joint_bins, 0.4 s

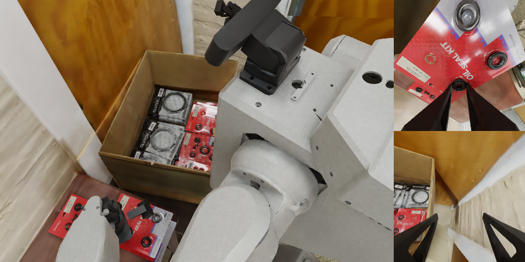R joints 2 -5 -33 130 55 -38 83, 469 -430 212, 78 3 -63, 33 -87 37, 89. L joints 65 95 -98 -140 -15 25 66, 268 331 103, 2 0 -100, -91 41 -1, 28. Camera -14 342 979, 31 -40 -86, -79 -61 0

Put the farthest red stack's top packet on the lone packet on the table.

128 128 128 128 128 128 128 252 119 120 119 138 122 129 113 0
